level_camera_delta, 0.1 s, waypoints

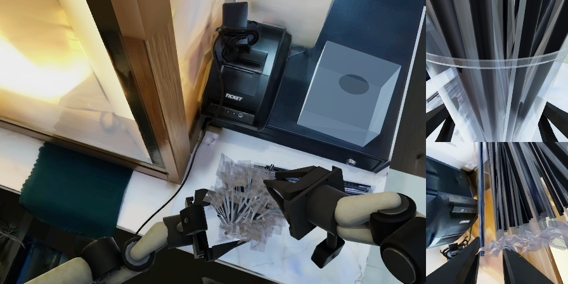R 98 766 188, -59 64 50, -77 -26 -58, 21. L 52 933 160, 98 8 20, 20 0 -98, 75. Camera 984, 0 95 31, 100 0 0

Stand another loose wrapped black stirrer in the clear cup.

R507494499491508503501 L500500500500500501493
